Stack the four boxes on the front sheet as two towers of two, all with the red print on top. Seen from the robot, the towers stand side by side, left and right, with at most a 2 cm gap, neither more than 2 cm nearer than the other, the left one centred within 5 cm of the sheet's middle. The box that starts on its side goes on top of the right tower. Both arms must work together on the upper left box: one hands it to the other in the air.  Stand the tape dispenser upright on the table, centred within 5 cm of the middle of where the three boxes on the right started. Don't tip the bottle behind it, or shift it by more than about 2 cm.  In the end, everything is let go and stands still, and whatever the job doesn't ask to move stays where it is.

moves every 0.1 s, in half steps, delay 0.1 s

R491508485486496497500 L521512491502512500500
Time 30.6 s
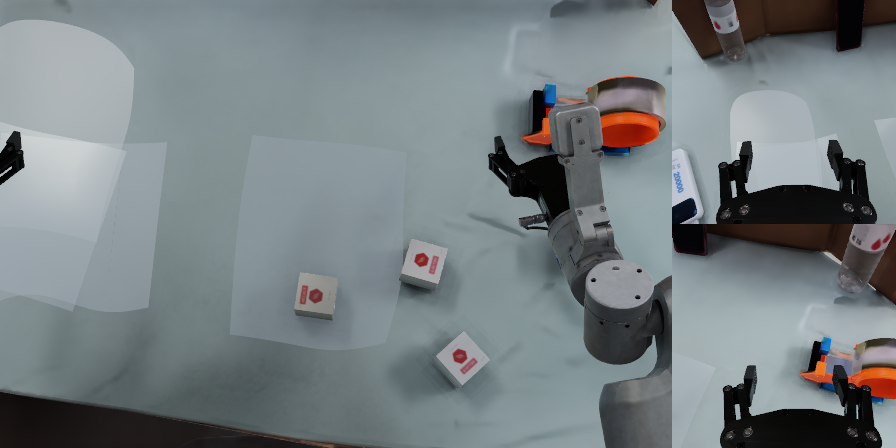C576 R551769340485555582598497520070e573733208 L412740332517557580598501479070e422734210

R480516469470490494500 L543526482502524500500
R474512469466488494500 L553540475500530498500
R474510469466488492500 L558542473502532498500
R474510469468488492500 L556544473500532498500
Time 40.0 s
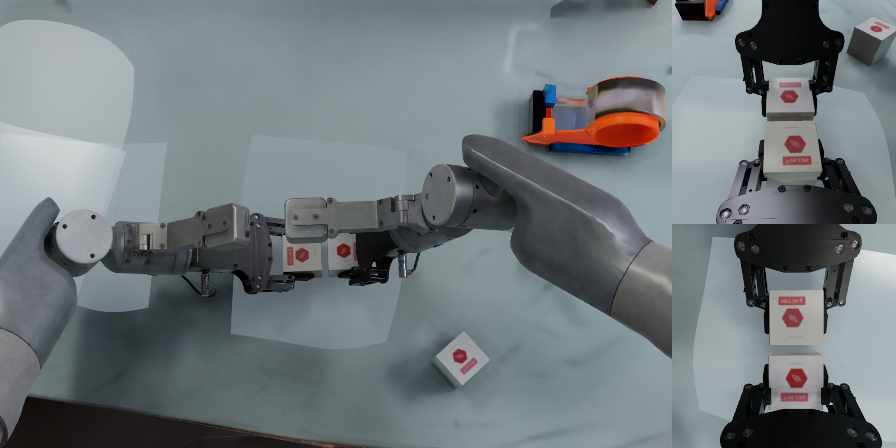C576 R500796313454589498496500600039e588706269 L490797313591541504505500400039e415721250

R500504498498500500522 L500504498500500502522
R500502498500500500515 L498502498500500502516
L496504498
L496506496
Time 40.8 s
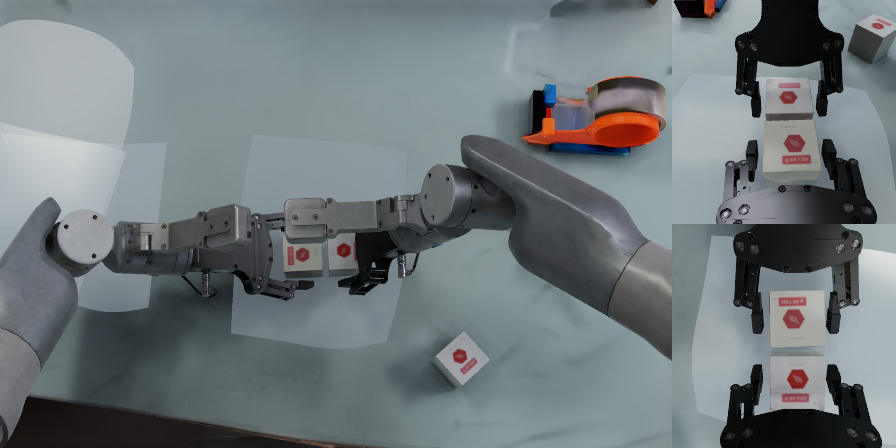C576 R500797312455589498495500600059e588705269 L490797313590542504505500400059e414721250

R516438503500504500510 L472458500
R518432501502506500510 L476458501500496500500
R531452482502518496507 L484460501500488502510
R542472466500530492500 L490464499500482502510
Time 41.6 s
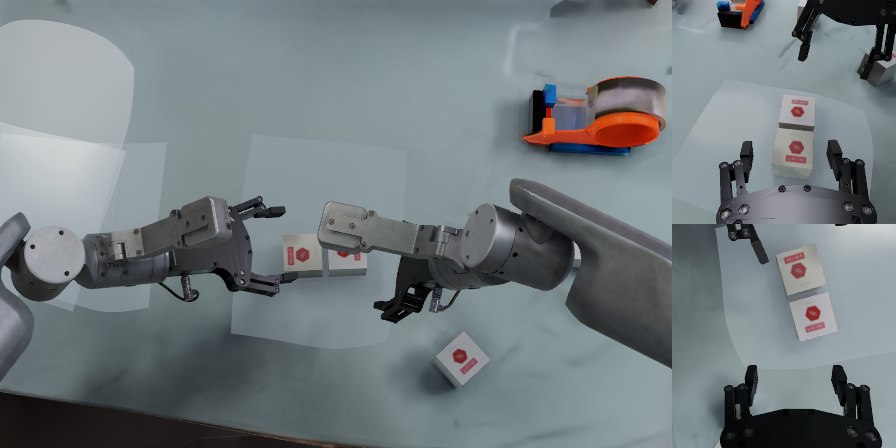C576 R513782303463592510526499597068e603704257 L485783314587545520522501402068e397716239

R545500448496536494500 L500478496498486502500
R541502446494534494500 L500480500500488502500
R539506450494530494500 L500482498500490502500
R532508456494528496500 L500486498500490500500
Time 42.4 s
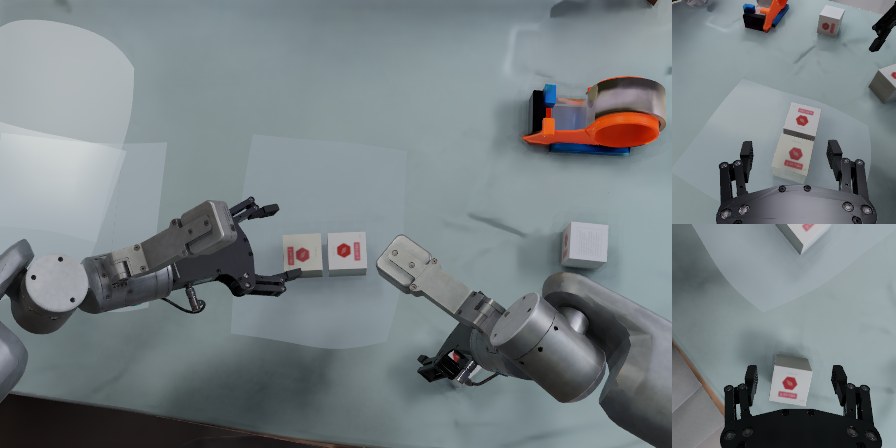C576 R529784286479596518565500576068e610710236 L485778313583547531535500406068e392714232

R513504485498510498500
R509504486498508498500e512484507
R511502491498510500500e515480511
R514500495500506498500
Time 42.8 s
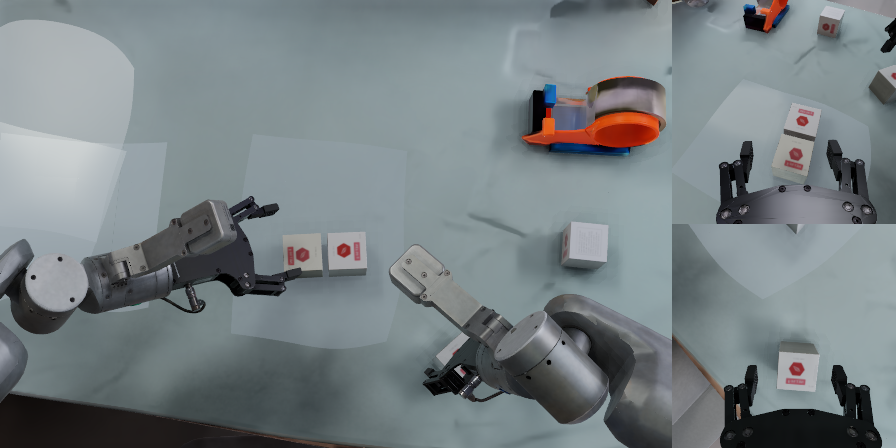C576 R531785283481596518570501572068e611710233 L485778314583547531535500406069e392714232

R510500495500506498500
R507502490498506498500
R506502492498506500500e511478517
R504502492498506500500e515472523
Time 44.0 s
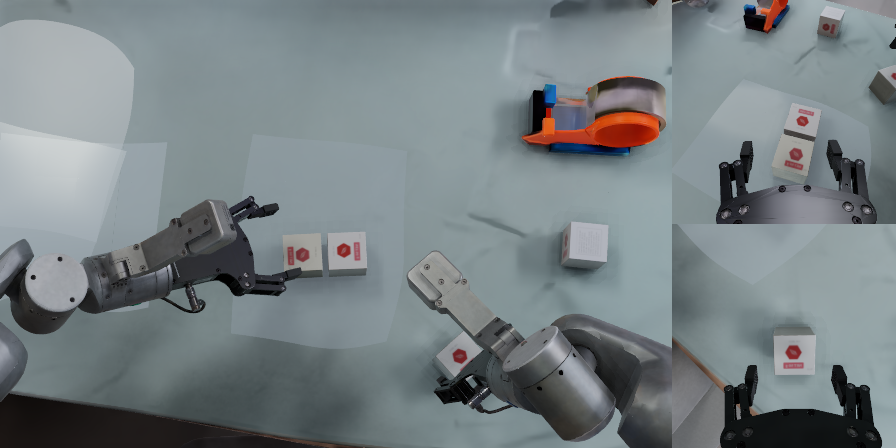C576 R534785280484597519575500566068e614705236 L485778314583547531535500406069e392714232

hold
R498516502
R498530504500498500500
R498534504
R496526504e497496520
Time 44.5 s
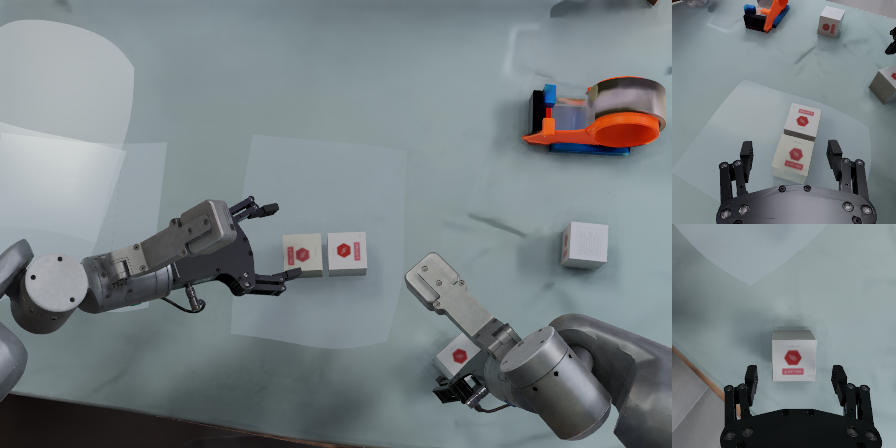C576 R534789281484597519575499566068e613705237 L485778314583547531535500406069e392714232

R496520502e499492522
R500516504
R500516504
R498514502
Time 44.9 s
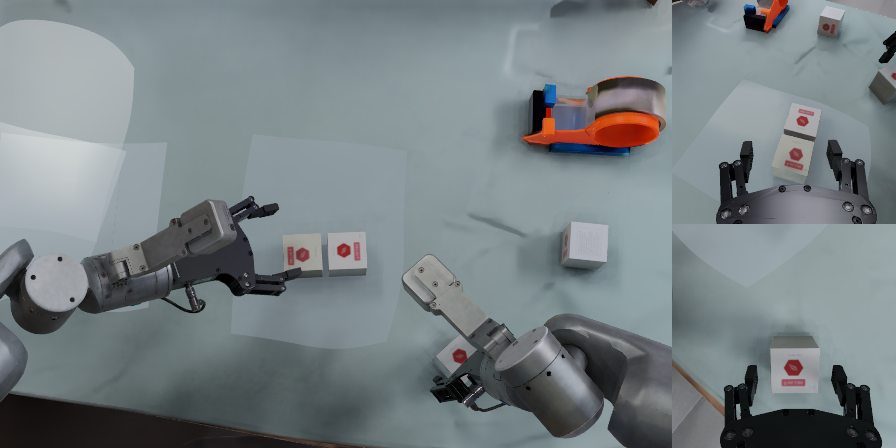C576 R534793282484597519575499566068e613705239 L485778314583547531535500406069e392714232

R498512500
R498510500
R498508500498498500464e499494514
R498506500498498502464e501490516
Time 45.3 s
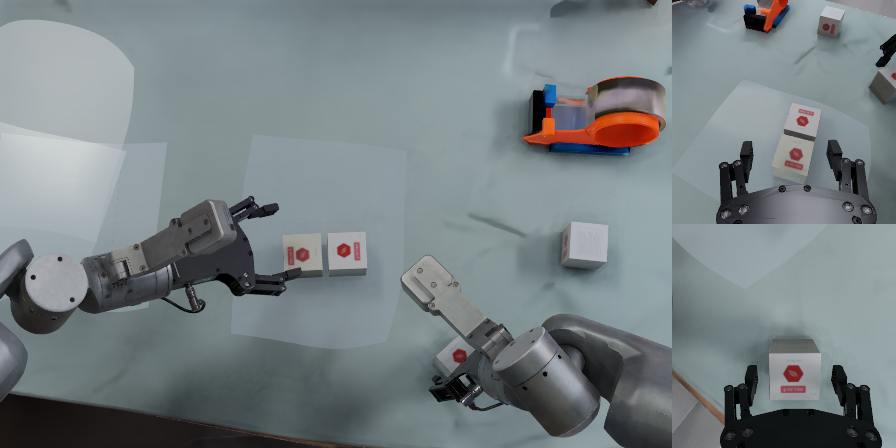C576 R533795282484597518575500567063e612705240 L485778314583547531535500406069e392714232

R500502504500500500475
R504502502500500498493
hold
hold
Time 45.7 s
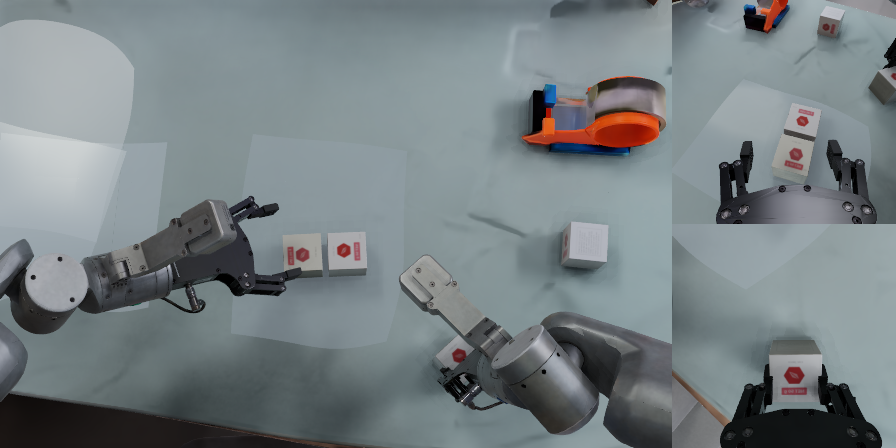C576 R533795282484597518574500567038e612704241 L485778314583547531535500406069e392714232

hold
R500478500500500500506
R498454502
R485446521
R476450537
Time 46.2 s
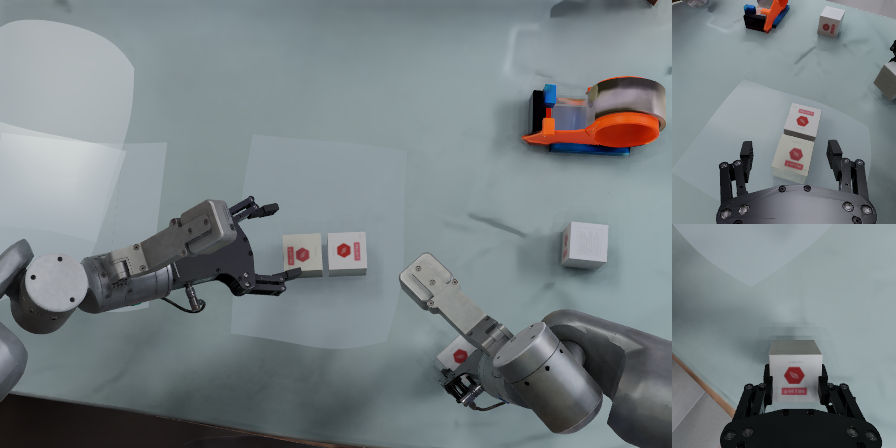C576 R533790282484597517574500567038e612704242 L485778314583547531535500406069e392714232

R463460548
R457470556504502502500e469504552
R455478558e467500560
R459476560
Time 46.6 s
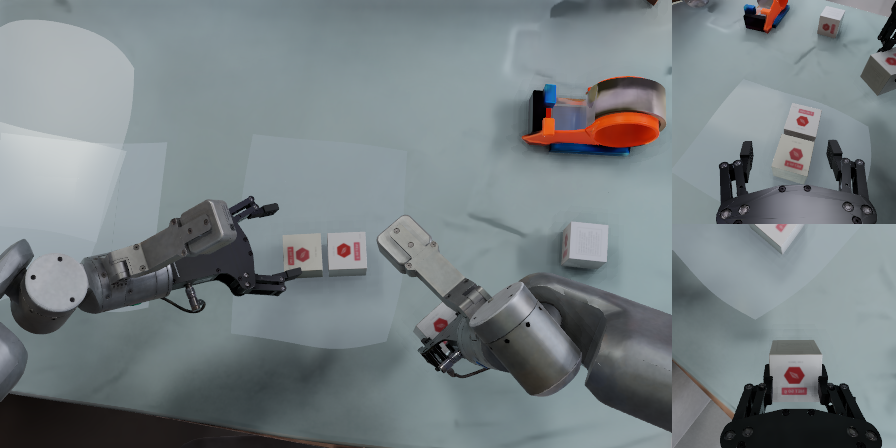C576 R526784290484597517575501566038e608705249 L485778314583547531535500406069e392714232

R459476556
R457478556
R459478554500502500500e463484558
R459478552e465472562
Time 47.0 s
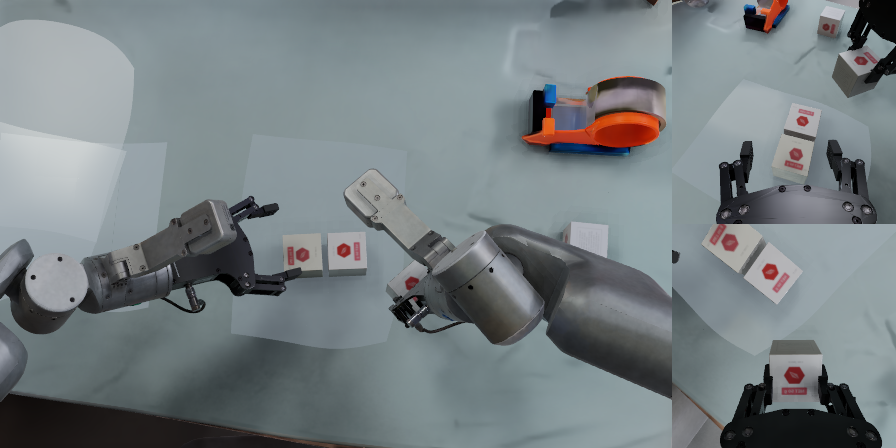C576 R518780300484597517575501566038e600706258 L485778314583547531535500406069e392714232

R467478552
R470480544
R474486535 L514494497502488494500
R476486533e480470537 L526488493505476488500
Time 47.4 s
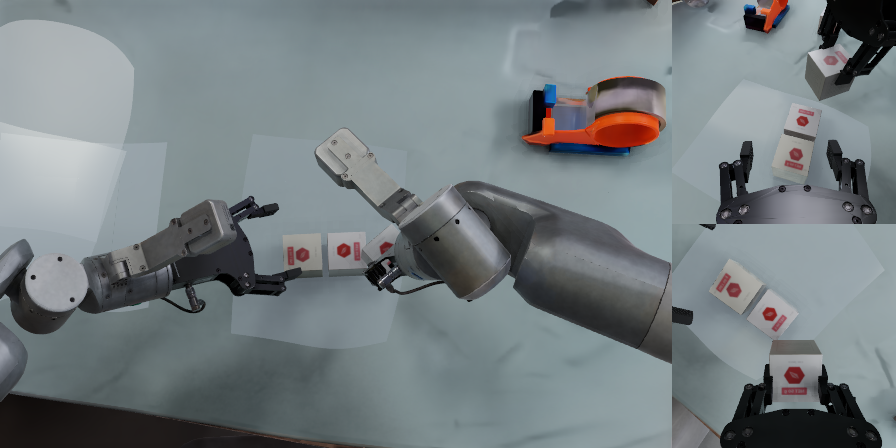C576 R512777309485597517575500566038e594703268 L485778314582546533537501407069e392714231

R479486527e484464537 L533490482505476486500
R484486529504502500500 L529492484505478488500
R487492515 L521496487502488492500
R489494509e491478520 L519496489502490494500
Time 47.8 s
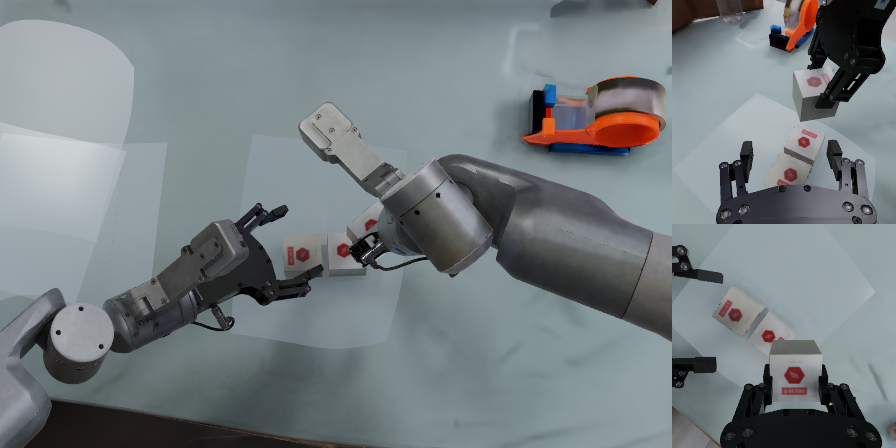C576 R508775314484597518576500565038e590698273 L489776313579538548552501415069e392716225

R489494513e489470523 L516492495504488494500
R493492516 L519492491502492492500
R493494510 L514494495502492494500
R492496508 L514494497502490494500
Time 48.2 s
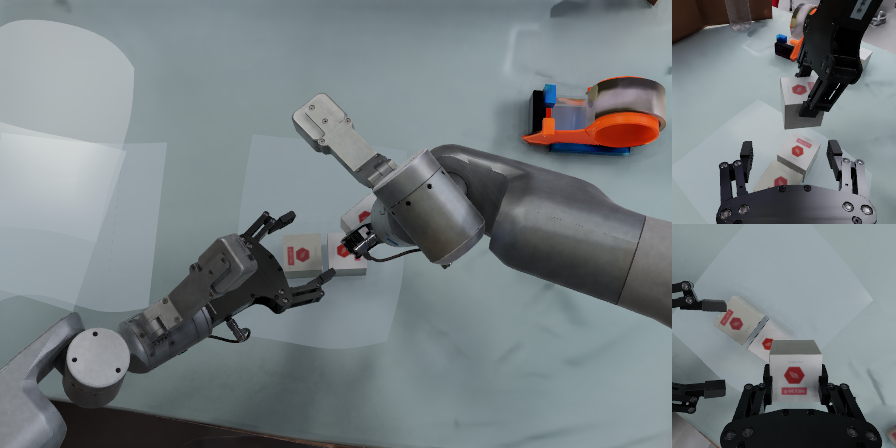C576 R506774316484597519576500565038e589695276 L492775312576534555558500419069e394718222

R492496508e489478517 L516494493502492494500
R492494508e489472519 L516494493504492496500
R493492514 L514494495504492496500
R493494510 L512496495502496496500
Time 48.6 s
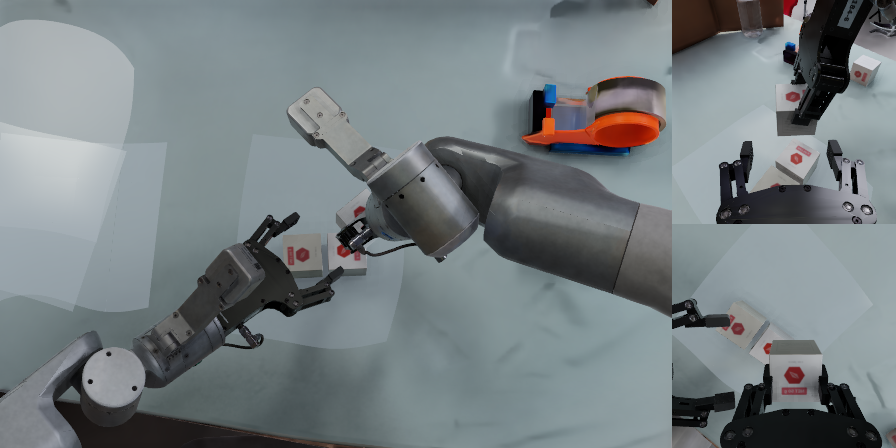C576 R505774318484597518576500565038e587692278 L494774311573531561564501423069e395720220

R496498502 L508498496
L506498498
L504500498
L504500498
L504500498
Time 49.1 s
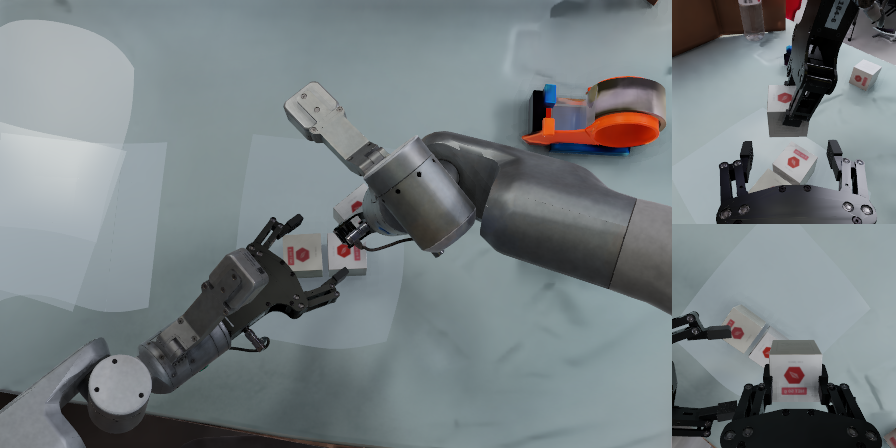C576 R505773319484597519576500565038e587691279 L495773311572530562565500424069e396720219

hold
hold
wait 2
L511504511
L521508523
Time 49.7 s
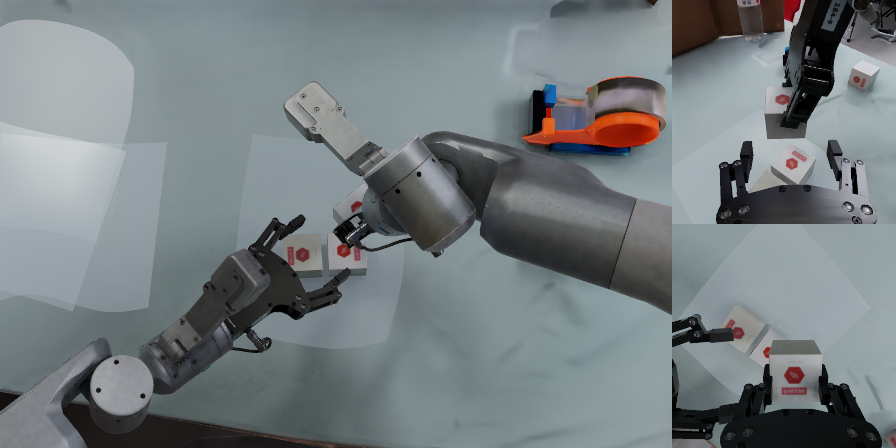C576 R504773319484597519576500565038e586691279 L495774311573529562565500424069e397721219

L527506527
L525506527
L523506521
L519504519
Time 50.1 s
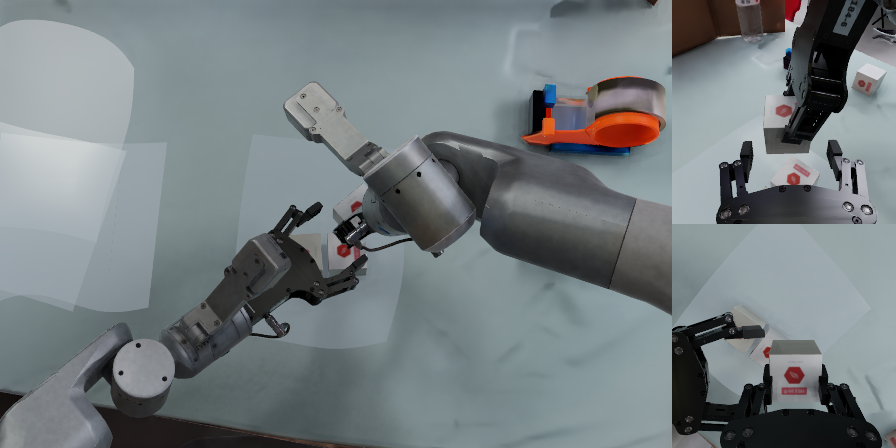C576 R504773319484597519576500565038e586691279 L500775315573529562565500424069e401724222

L511502513
L509502513
L509504511
L510502509
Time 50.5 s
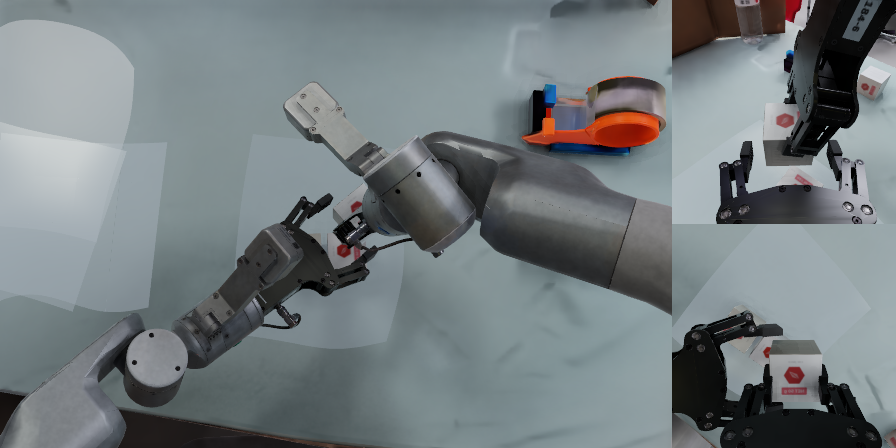C576 R504773319484597519576500565038e586691279 L503776318573529562565500424069e404725224

L508502508
L507502510
L508502508
L506500508
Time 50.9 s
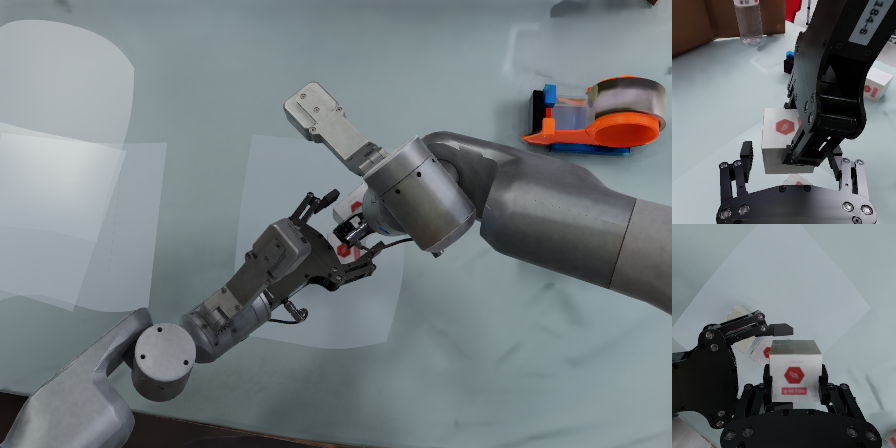C576 R504773319484597519576500565038e586691279 L505777319573529562565500424069e406726226

L506502508
L506500506500500500464
L504500504500500500464
L502500504500500500475
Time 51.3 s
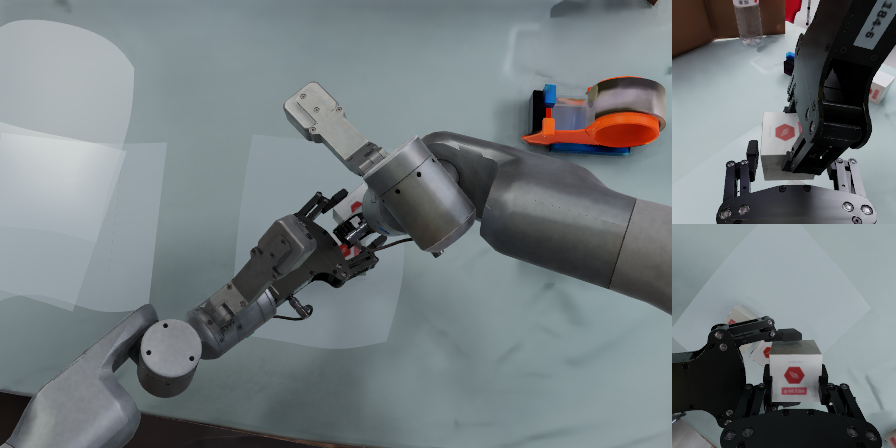C576 R504773318484597518576500565038e586691279 L506777320573529562565500424050e407727226

L502498502500500500492
L500498502500500500494
L500498502500500500494
R498500500500500500518 L500498502500500500494
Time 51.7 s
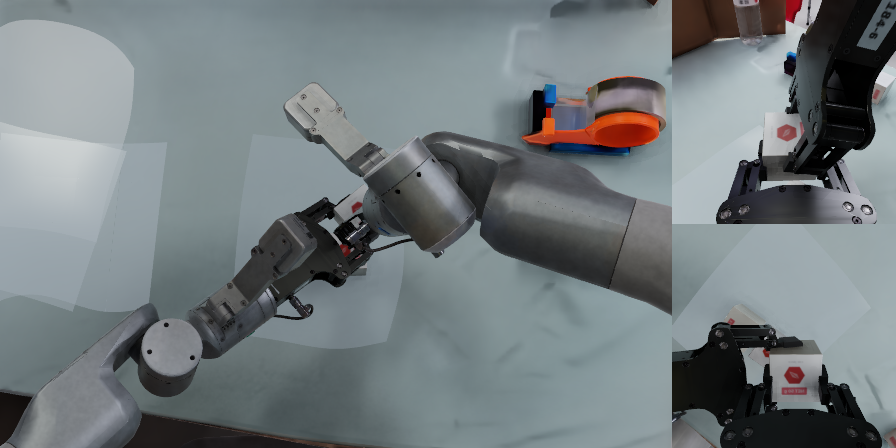C576 R505773318484597518576500565038e586691279 L506777320573529562565500424039e407727227

R500500500500500500518 L500498502500500500505
R500500500500500500513
hold
hold
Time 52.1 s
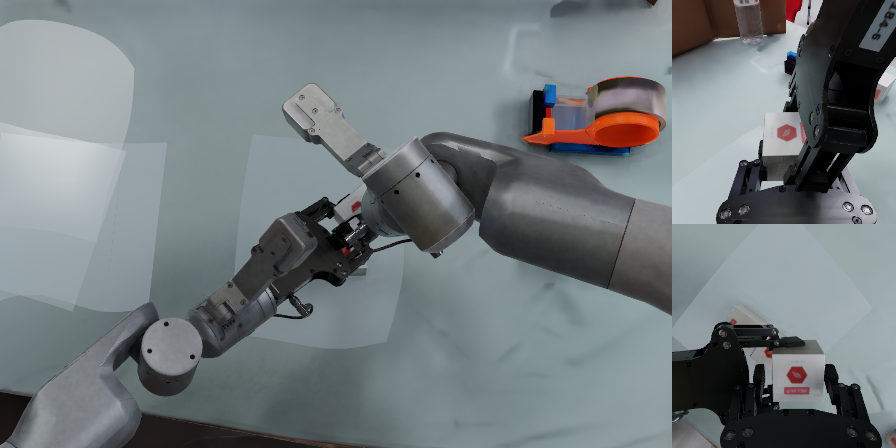C576 R504773318484597518576500565055e587691279 L506777320573529562565500424039e407727227

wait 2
R506476496
R508452492
R524450495498494498513
R538462494496488496513
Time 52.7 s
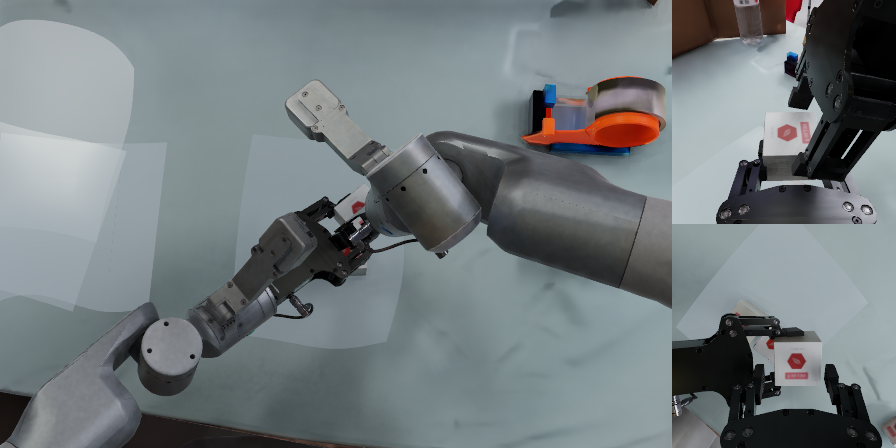C576 R506768317484597517576500565058e589689279 L506777320573529562565500424039e407727227

R556490497492484492509e528456500
R564512499491480489500e524460499
R576522506493478488500 L484504495500514500500
R572526502493478488500 L467510488500528500500
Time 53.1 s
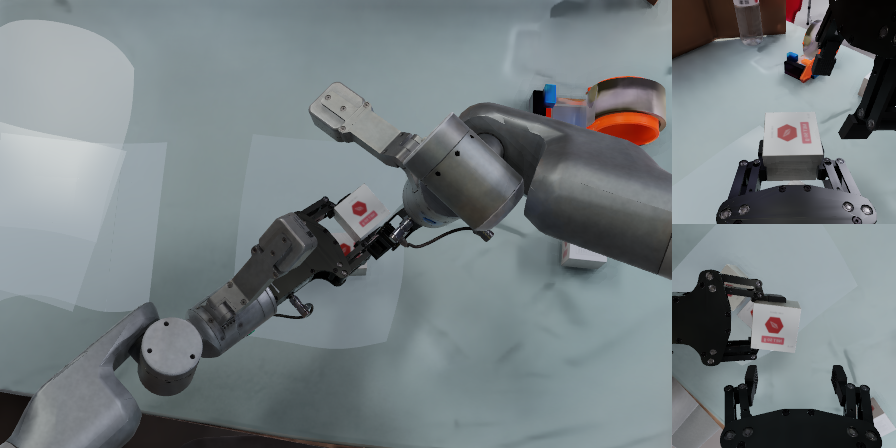C576 R516766316488599510566500575068e594682279 L506777320574529560563499422039e406726227

R572528498491480487500 L446518495502532504500
R570528496491480487500e510456507 L446516495502534504500
R574524502493480486500e503444510 L448514497500530502500
R574522506495478486500 L450514497500528502500
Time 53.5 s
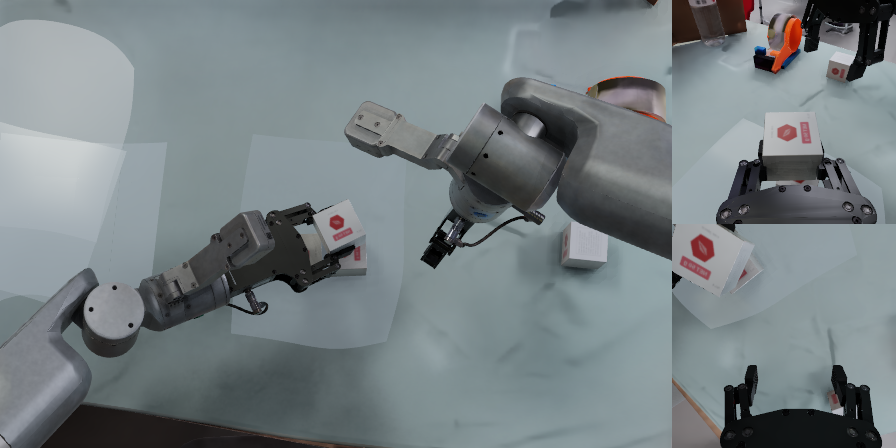C576 R530772315494600502553501585068e596677278 L498779316587529540542499409039e402722232

R574522504495478486500 L458514496502526502500
R572522502495478486500 L462512498502522502500
R570522502495478486500e483452515 L468510498500520502500
R568522502495478486500e479458515 L472508498500518502500
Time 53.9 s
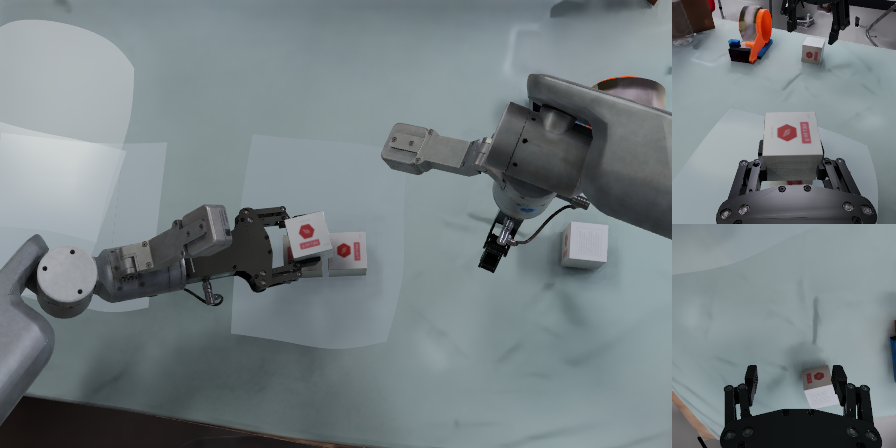C576 R544777315503600498538501592068e596668280 L491781314593529522523500403039e402720238

R564518505497480484500 L478506501500516500500
R556518503497484488500 L480506499500514500500
R546516500499486490500 L482506499500512500500
R544514500499486490500 L484506499500510500500
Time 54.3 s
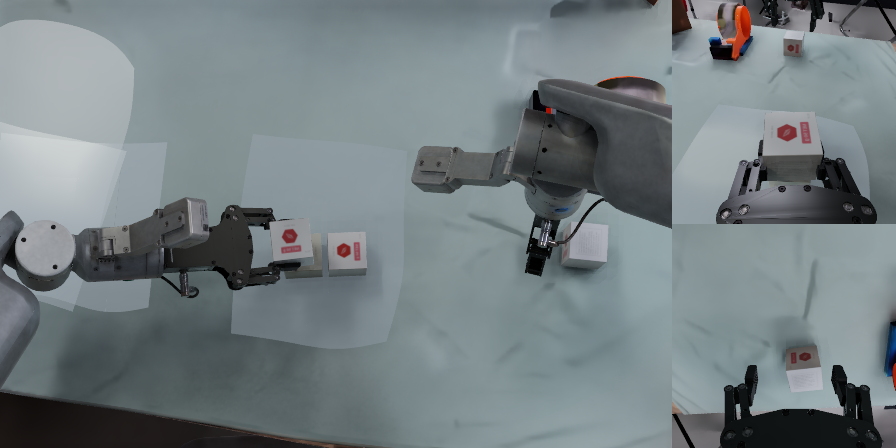C576 R556781316512599496525500597068e593663282 L486782313595529511511500401039e404719243

R536512500498488492500 L486506501500510502500
R532510502498490492500e510514495 L488504501500508502500
R520506499498494496500e515520491 L492502502
R514510493498498498500 L498502500
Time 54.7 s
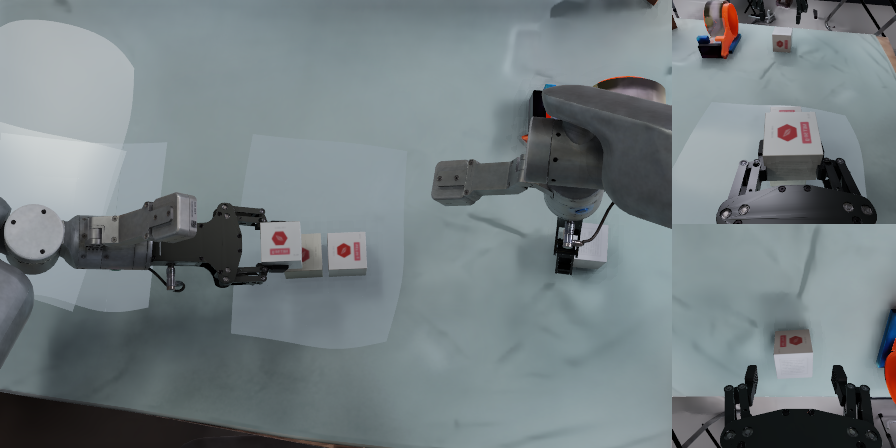C576 R562783316518598497517500599068e593663282 L484782313595529504505500400039e406718247

R518510497500496496500
R514508497
R514506497498496498500
R516506499498496498500
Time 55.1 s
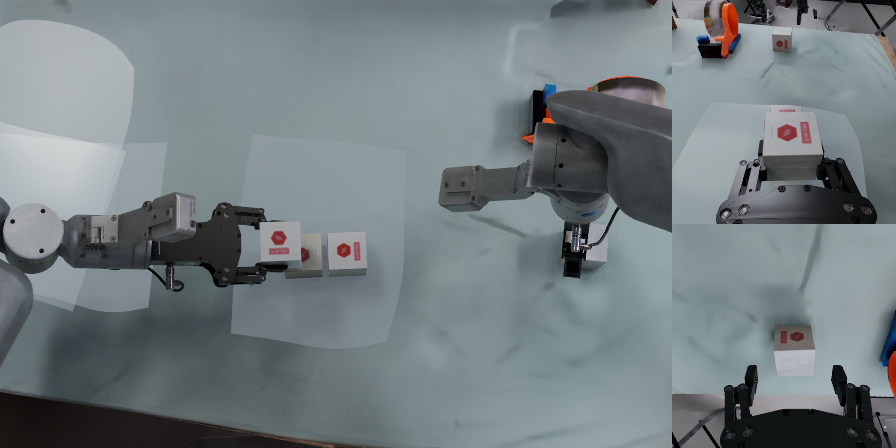C576 R565784316519598497514500599068e595665281 L483782313595529504505500400039e406718247

R516506501500496496500e512516493 Le497492510
R514504501e515520491 Le497490512
R510508493498498498500 L494502502
R508506494 L498500502
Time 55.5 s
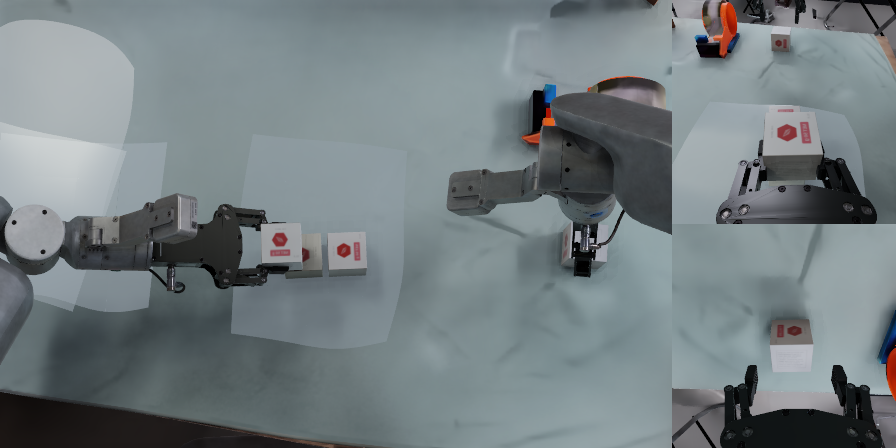C576 R568785316521598498512499599068e596666280 L484783313595530504504500400039e405717248

R504504496
hold
hold
hold
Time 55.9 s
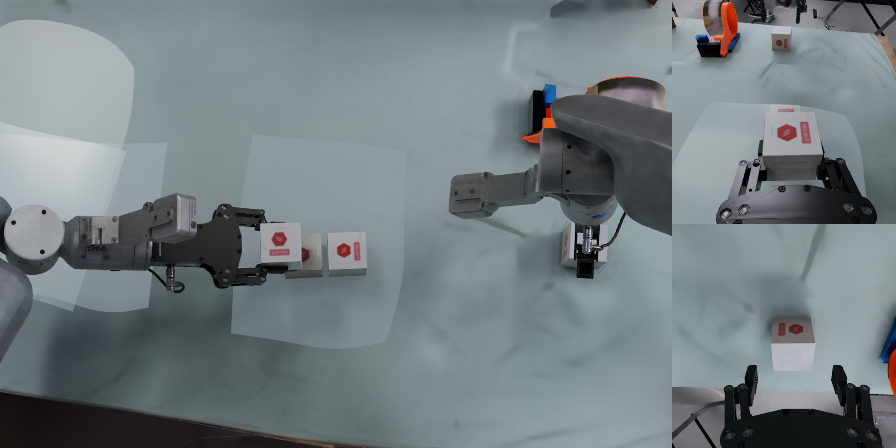C576 R568785316522598498511500599068e596666280 L484783313595530504505500400039e405717248

hold
hold
hold
R502518500
R504536498
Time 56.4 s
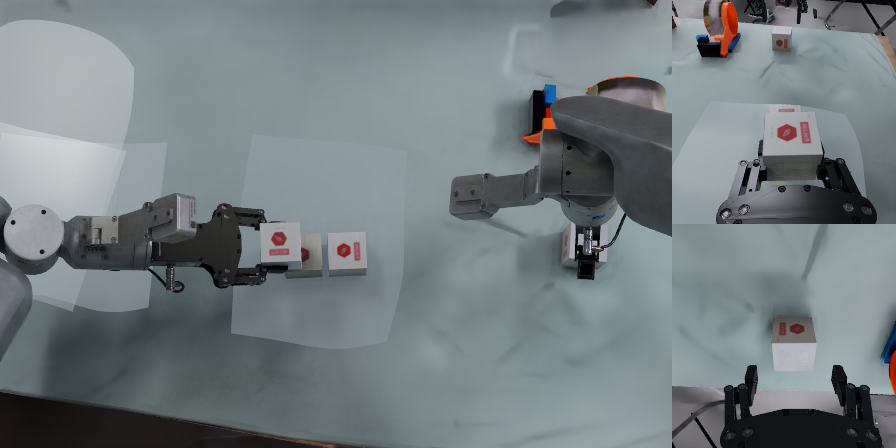C576 R568786316522597498511500599068e596667280 L483783313595530504505500400039e405717248

R502542496 L512506501
R500536498 L522512501
R500528500e502530494 L528512500
R500518500500498500500e506526492 L520508499
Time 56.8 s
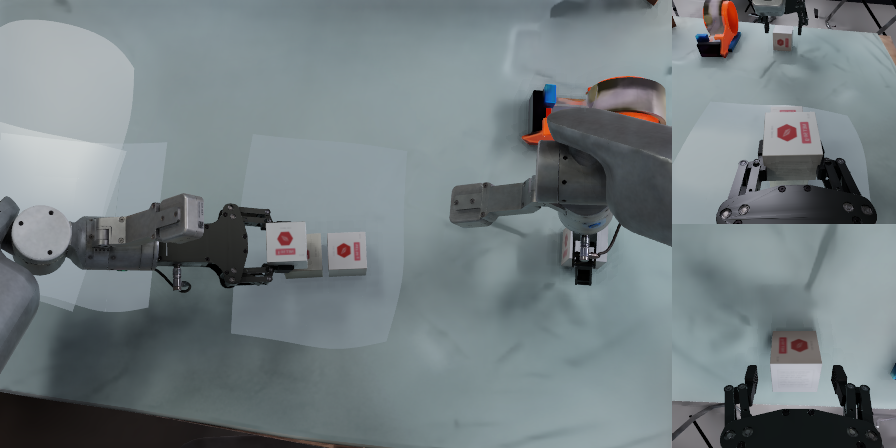C576 R569793316523597498510500599068e594672280 L486784313595530505505500400039e407718248

R500516496 L514510501
R502514498 L510514501
R502512500 L510514499
R500510502 L508512496
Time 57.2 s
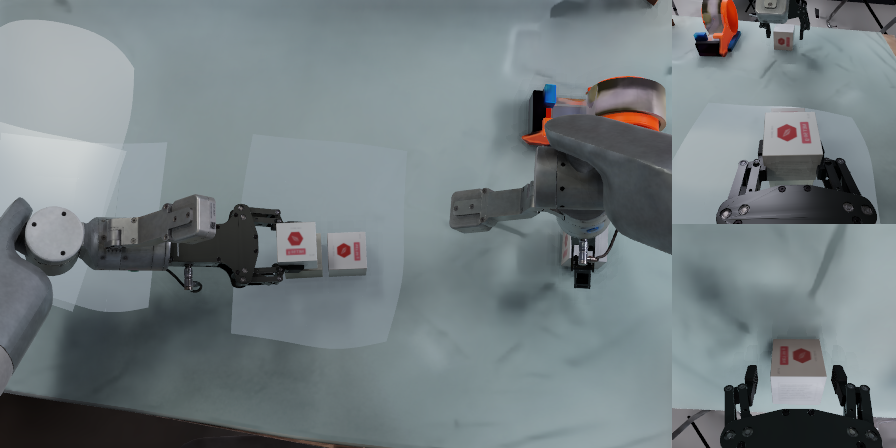C576 R570796315523597497510500600068e595675280 L488786314595529505505500400039e409719250

R498508502 L506508498
R498506502 L504508498e507496512
R498506502 L504508498e507496512
R498506502500500502464 L502508498500502500521
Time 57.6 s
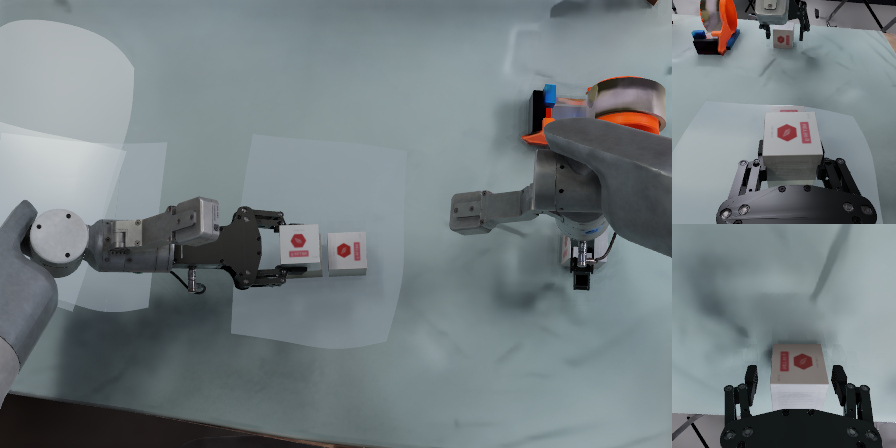C576 R570798315523597498510500600068e594677280 L489788313595529505505500400039e411719251

R498504502500500502464 L502504498500502500521
R500502502500502500475 L502502498500500500515
R498500502500502500492
R498500500502500500494 L502500496
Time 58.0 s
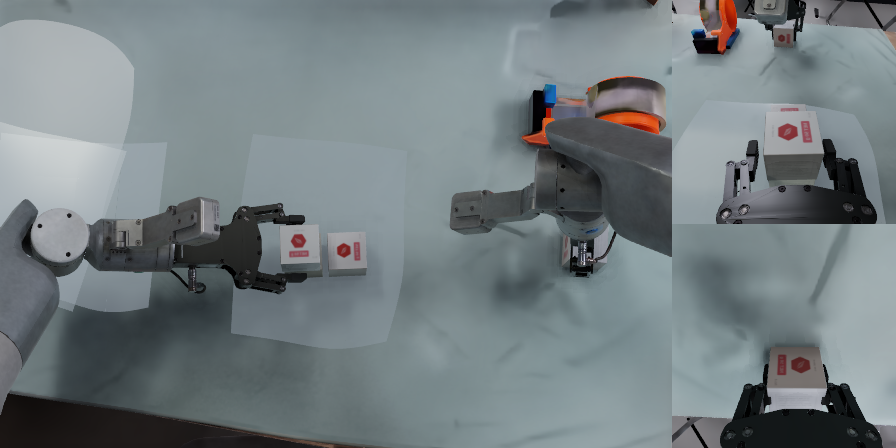C576 R570799315522597497510501600039e594677280 L489788314596529505505500400059e412719251

R500500500502500500495e506506494 L502502496
R498500500500500500495
R498500500500500500505
hold
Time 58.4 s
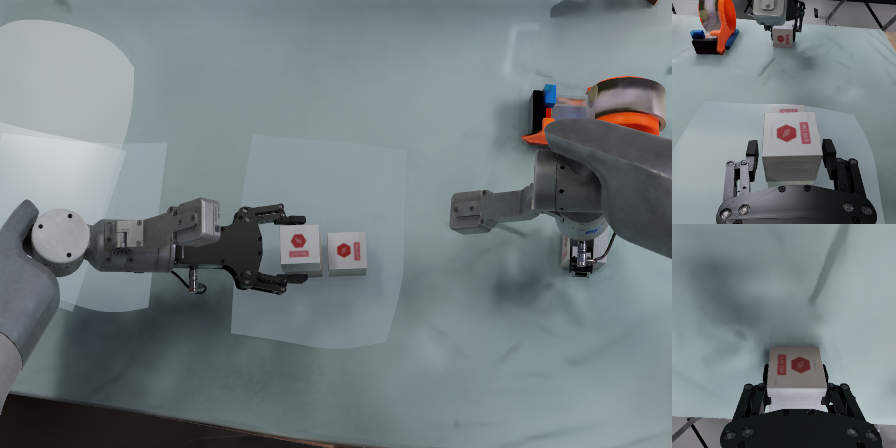C576 R570799316522597498510500600039e595678279 L489788313596529505505500400059e411719251

hold
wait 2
R492480500500500508500 L484492499500502500510
R484462499501500514500 L468486498500502500510
R472454506505500524500 L460482504500498500507
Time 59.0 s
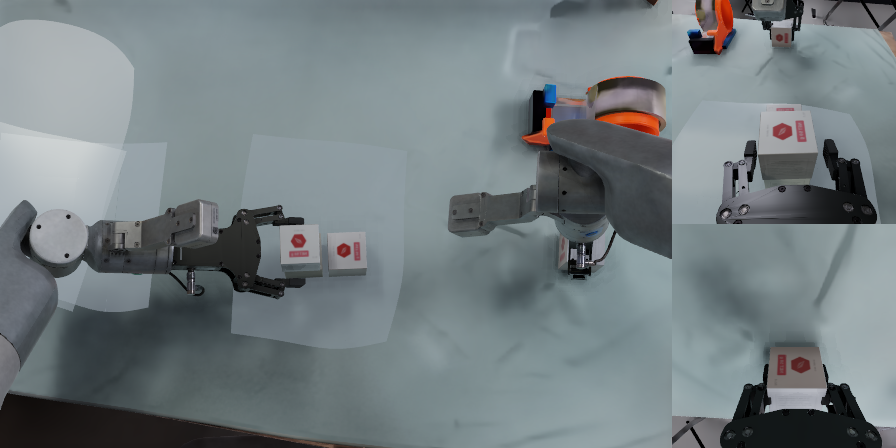C576 R568797315519598497509501600039e597676278 L487788312596529503504500400064e410719251

R458456504504498534500 L462482504
R458460504504498538500 L466484500
R458462504504498538500 L470486500
R456468502504498536500 L474488501
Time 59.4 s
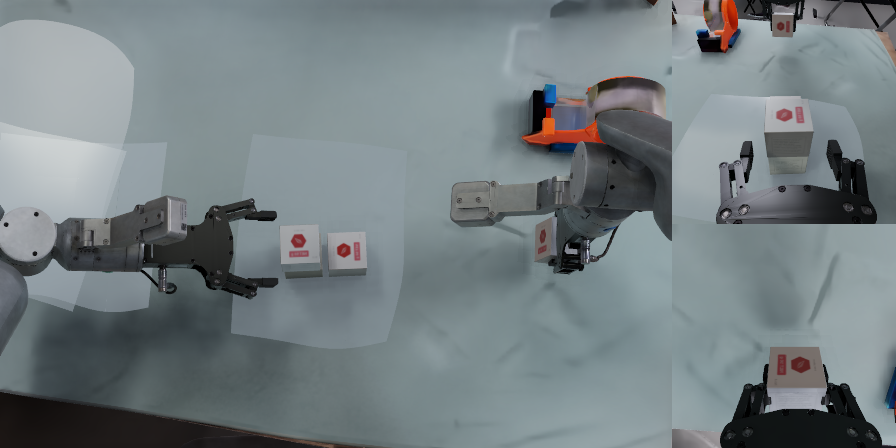C576 R559789315494600500507500600039e605672272 L480785313596529504505500400068e406717249

R452472499502498536500 L476490501
R450480499502498536500 L480490501
R452486497502498536500 L482490501
R452490497502498536500e515526477 L484492501e488486507
